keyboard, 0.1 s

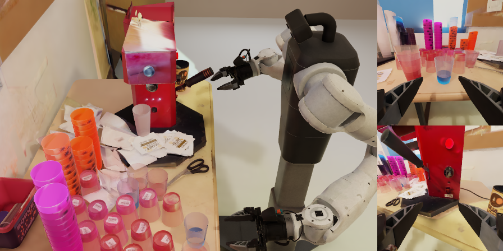R 125 811 1375, -91 25 -33, -34 1 94, 80. L 121 891 663, -99 16 5, 5 0 100, 80. Camera 965, 0 60 80, 100 0 0

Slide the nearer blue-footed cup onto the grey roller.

L> a9 f1 w3 j1
